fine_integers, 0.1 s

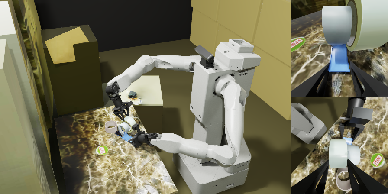R 688 10 131, -28 37 -89, 80 61 0, 48. L 675 109 17, 42 -75 -51, -87 -49 1, 54. Base. Camera 1095 1440 1307, -30 -77 -56, -93 36 0
68807,1002,13093,-11970,-24160,-2917,4813,67466,10911,1745,20429,-11850,11639,5420,0,0,0

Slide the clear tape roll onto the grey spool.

69413,1424,13120,-12703,-23833,-3173,3708,67468,10918,1731,20444,-11854,11639,4842,-1,0,1
